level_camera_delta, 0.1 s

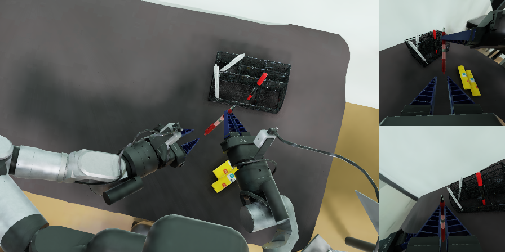R 105 1099 202, -28 17 95, 77 63 12, 10. L 9 1145 148, 77 48 42, 54 -12 -84, 29. Camera 1278, 0 99 15, 100 0 0

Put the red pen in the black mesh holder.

R532495514502504493490 L481489489499500500501
